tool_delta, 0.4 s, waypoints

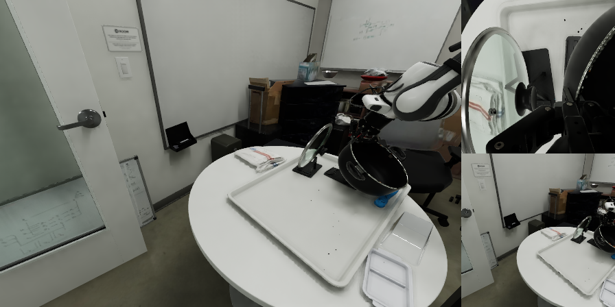R 520 344 751, -24 89 39, 53 46 -72, 5. Camera 532, 0 47 88, 100 1 0

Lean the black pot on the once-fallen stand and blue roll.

R500505502499500499515
